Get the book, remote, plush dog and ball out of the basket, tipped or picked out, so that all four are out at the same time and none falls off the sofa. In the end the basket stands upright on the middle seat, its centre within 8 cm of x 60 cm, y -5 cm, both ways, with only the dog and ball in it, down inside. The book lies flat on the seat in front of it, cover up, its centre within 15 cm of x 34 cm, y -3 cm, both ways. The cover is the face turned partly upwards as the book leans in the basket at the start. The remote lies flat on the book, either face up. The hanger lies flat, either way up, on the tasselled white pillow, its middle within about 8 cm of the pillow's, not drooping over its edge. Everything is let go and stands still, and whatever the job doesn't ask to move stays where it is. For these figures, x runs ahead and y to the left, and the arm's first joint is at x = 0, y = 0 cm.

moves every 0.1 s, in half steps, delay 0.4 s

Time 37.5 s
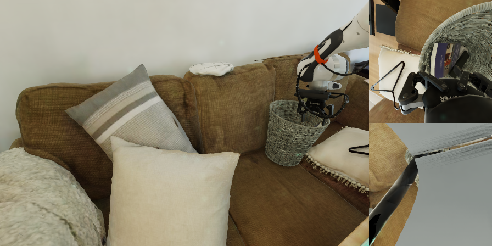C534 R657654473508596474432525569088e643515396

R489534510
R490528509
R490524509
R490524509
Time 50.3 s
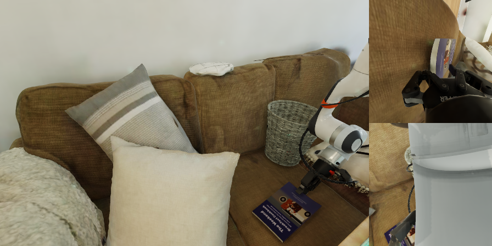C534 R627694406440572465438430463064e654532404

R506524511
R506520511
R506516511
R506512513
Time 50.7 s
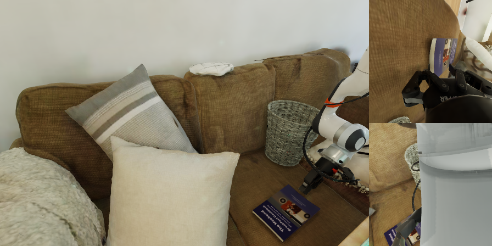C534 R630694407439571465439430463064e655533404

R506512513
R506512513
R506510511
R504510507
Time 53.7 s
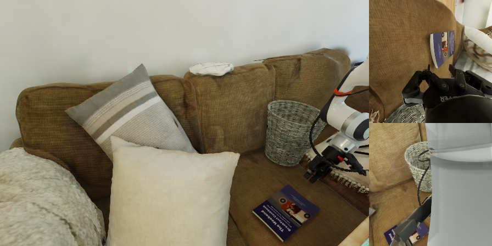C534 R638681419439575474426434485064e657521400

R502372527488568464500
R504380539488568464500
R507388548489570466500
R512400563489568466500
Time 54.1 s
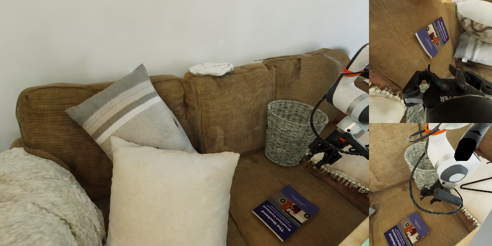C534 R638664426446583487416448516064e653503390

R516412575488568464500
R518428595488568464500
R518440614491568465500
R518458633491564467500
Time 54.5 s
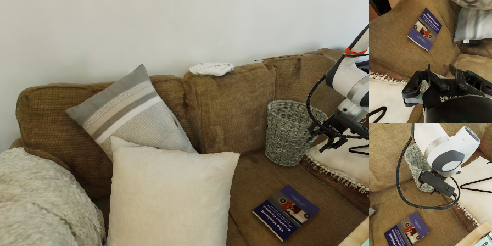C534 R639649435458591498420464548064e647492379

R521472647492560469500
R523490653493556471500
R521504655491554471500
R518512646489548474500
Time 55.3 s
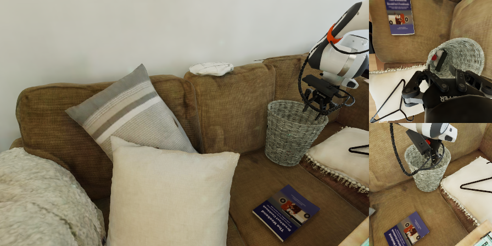C534 R646635471488599503459492591064e635496379

R496506558496514489500
R492504539498508492500
R489502525
R488500514
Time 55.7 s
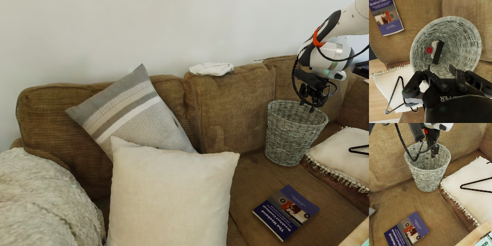C534 R648636485497600500474499597064e630506386

R488500508
R487498506
R487498504
R488498502
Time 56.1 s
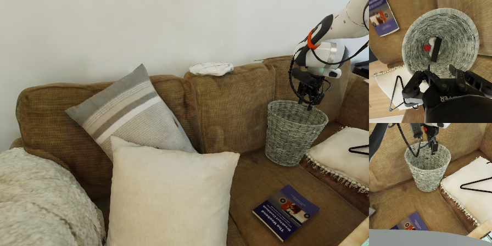C534 R649637489500600499478501598064e629510389

R490498501
R492498501
R492498501
R492498501
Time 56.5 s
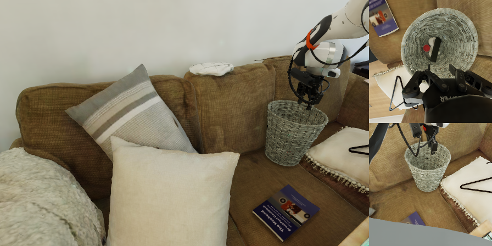C534 R649637490500600499478501598064e629511389

R492500501
R494500502
hold
hold
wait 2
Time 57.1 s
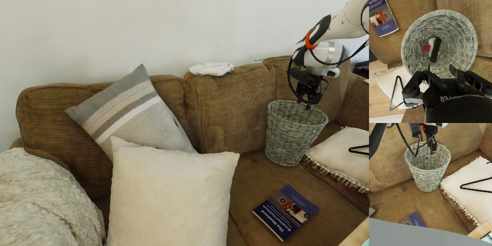C534 R648637490500600499478501597064e628511389

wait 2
R503520501498506501500
R507540502496512501500
R515576506492524502500
R521606512490532503500
R523632518489536506500
R519648521489536506500
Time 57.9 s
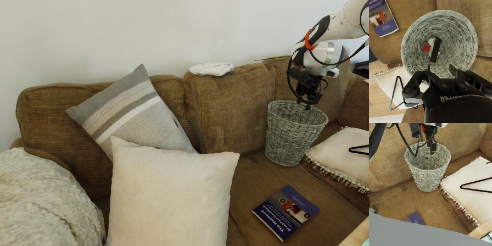C534 R648638490501600498480502598064e628513390

R511650522494530506500
R504644524496522508500
R495636523498514507500
R489628525502510508500
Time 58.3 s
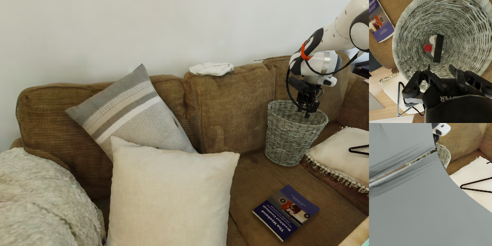C534 R652653489502600492496508600064e629524395

R488616523504506507500
R488606523507504508500
R491588524507504508500
R491572524507504508500
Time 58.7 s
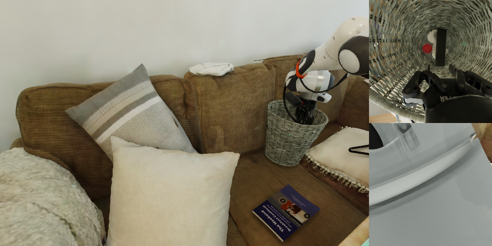C534 R654674489501599487504512599064e632539401

R491560524507504508500
R490552522507504508500
R490550520507504508500
R491552518509504508500
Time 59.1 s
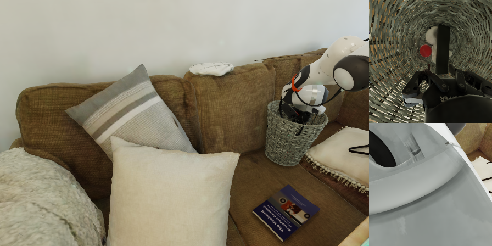C534 R654688488501599487504513599064e634551403

R490548516508504506500
R494544513506504506500
R494532513506504506500
R495518516507504508500
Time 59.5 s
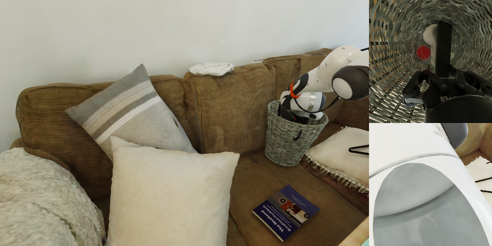C534 R653695489501599487504513599064e636558403

R494508519507504508500
R494504519507504508500
R493502517507504508500
R494504513506504506500
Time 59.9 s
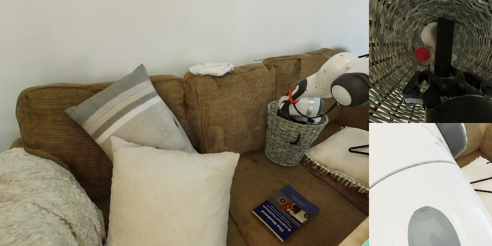C534 R653700488501599487504513599064e637562403

R493504511506504506500
R493504511506504506500
R493504511506504506460
R493504511506504506460
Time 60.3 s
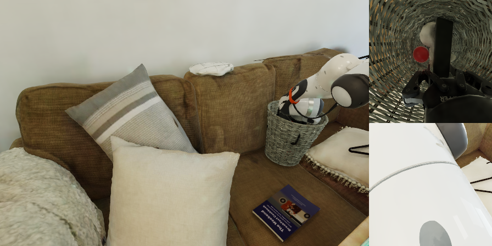C534 R653700489501599487504513599064e637563403

R493504511506504506460
R494504508504504507460
R494504508504504507460
R496504508504504507460
R496504508504502505490
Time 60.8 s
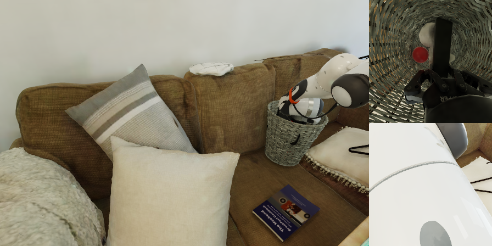C534 R653700490501599488504512599051e638563403

R496504506504502505490
R496504506504502505490
R496504506
R496502506
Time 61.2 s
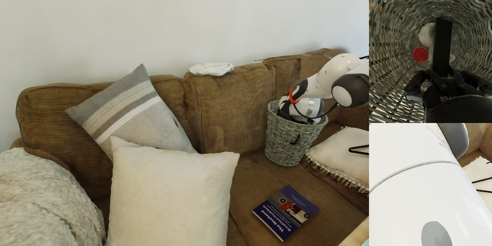C534 R653700490500599488505512599051e638562403

R496502506
R496502506
R496502506
R496502506
R496502506
R496502506
R496502506
R496482506
R496460506
R496430506
R496400506
R494362502
R494336494
R492318482
R491310467497494503490
R493310454493490504490
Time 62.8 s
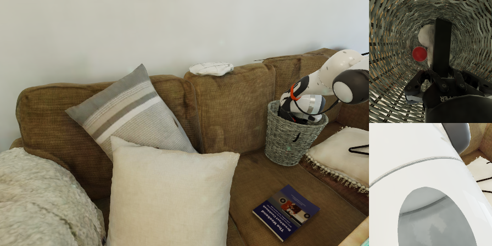C534 R653693493498600491507509599051e637556404

R498314444493488504490
R501318439491486505490
R502320434494486506490
R492330416492482509490
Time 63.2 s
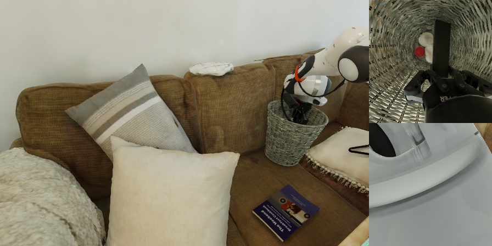C534 R652669496498600493507507600051e635539402

R483338398494480513490
R468370363494474515490
R457396337495472516490
R447434313495468516490
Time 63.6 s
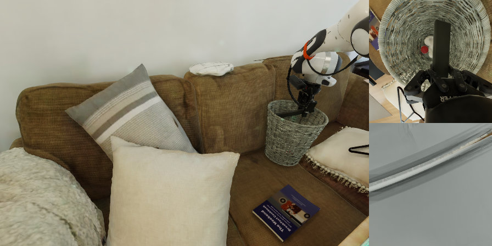C534 R652644494496600492502508600051e634520396

R445462306497468518490
R444488304499468517490
R445504306501468516490
R443520312502470518490
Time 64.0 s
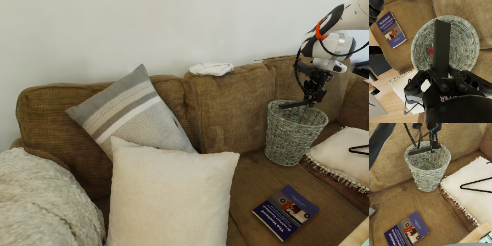C534 R647629480491599490491510599051e634503385

R443530319502470520490
R445546331502474520490
R450558342504476518490
R455572357505478515490
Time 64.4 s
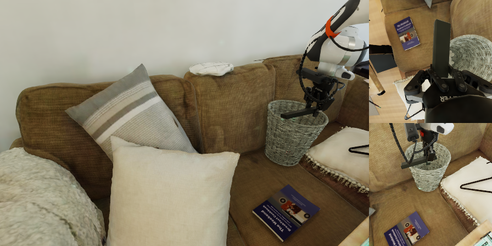C534 R640631456487598486476510597051e635491374

R461584368504480513490
R468596382504482511490
R478610394503484510490
R483620403502484508490
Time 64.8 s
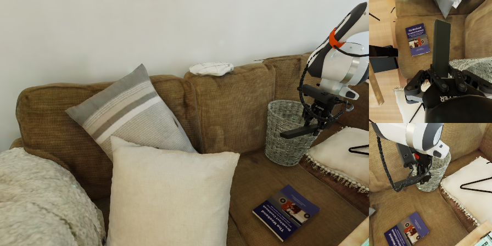C534 R631641434481597484465508593051e635488370

R486628406502484506490
R485630410501484504490
R483630415502486506490
R483622428502486506490
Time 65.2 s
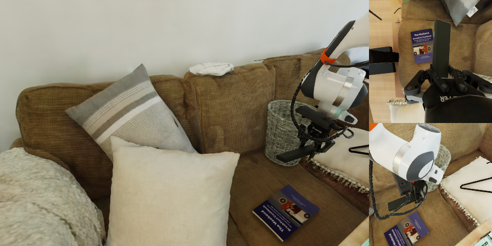C534 R624656417476596484458505591051e632493375

R486616439502488506490
R495604458503490503490
R499594471503492501490
R503584484502494499490
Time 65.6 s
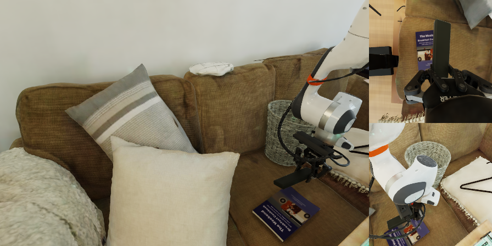C534 R620675403474595482453504588051e630505385

R508580493504494499490
R510564499504496499490
R513552500
R515532499
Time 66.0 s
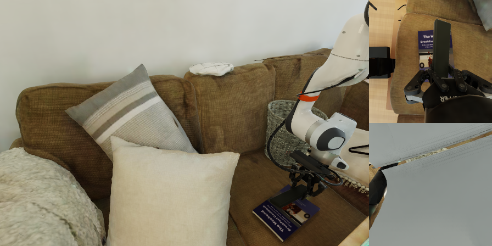C534 R617689397472594481450503587051e629518393

R515516501
R517504501
R516498499
R516496499
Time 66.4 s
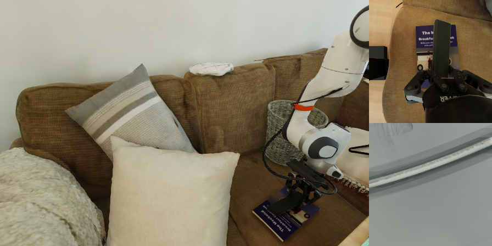C534 R617698396472594481450502587051e628526397

R516496499
R516496499503496497518
R516496499503496497518
R516496499503496497518
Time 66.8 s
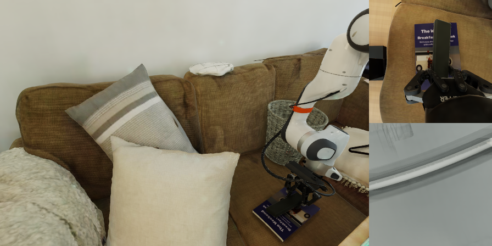C534 R616699397472594481450502587051e628528397

R518496498503496497512
R518496496
R515496495
R513496494
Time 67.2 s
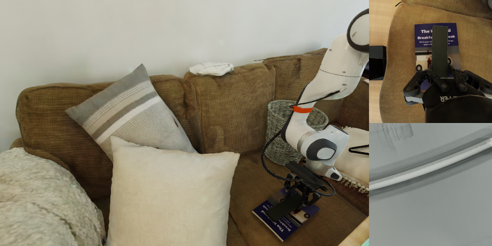C534 R616699397472594481450502587066e628528397

R513496494
R513496494
R513496494
R513496494
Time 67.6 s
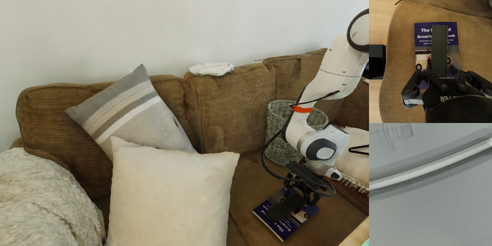C534 R617699397472594482449502586069e628528397

R511496494
R508496493
R504496494
R503496495
R503496495
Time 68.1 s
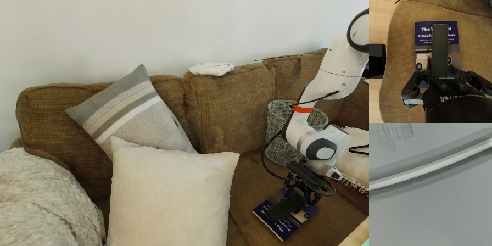C534 R618699397473595482449501586069e628528397

R501496496
R501496496
R501496496
R501496496
R501496496
R501496496
R501496496
R499496498
R500496500
R498496501
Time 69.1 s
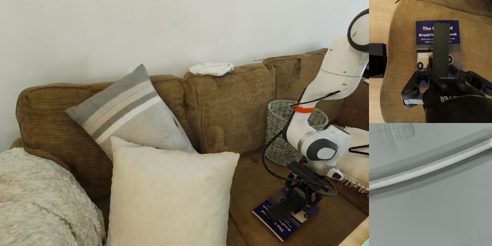C534 R619699397473595482449502586069e628528397

R498496501
R498496501
R498496501
R498496501
R498496501
R498496501
R498496501
R500496500
R501496502
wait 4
R507478502
R511460507
R518426522499496498500
R523398537501494497500
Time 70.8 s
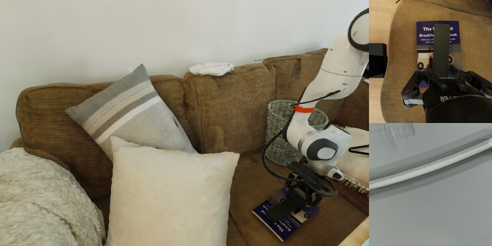C534 R619698397473595482448502586069e628527397

R524376553504490494500
R523362564506486494500
R522356567508482493500
R517354564506480492500
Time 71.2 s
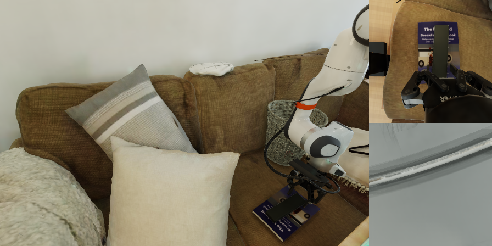C534 R621692399475595482446501584069e630521395

R511356560504478492500
R509358558504478492500
R510366564504478492500
R514374569504480492500
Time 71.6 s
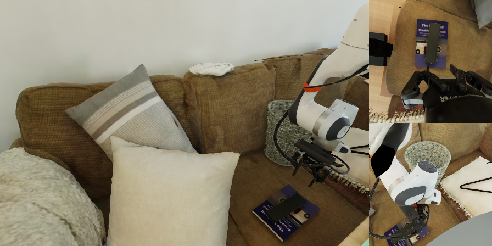C534 R625673412480597486438498579069e632505386

R519388582505480490500
R522398594505480490500
R523416608505480490500
R523432623503480491500
